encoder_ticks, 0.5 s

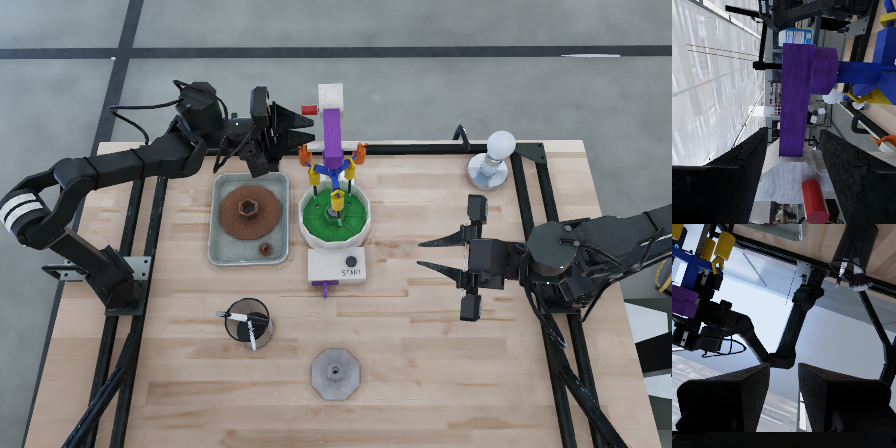R joints 17 55 49 -12 27 -12, -20 -130 314, 19 95 -27, -94 9 -34, 23. L joints 43 88 55 32 41 91, 225 61 305, 5 -100 0, 1 0 -100, 40. Camera -294 4 1020, 42 1 -91, 0 -100 -1
2240,2676,2606,1912,2353,1909,23,2536,3049,2671,2415,2512,3086,40

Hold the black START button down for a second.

2240,2676,2606,1912,2353,1909,24,2551,3024,2663,2395,2527,3088,40
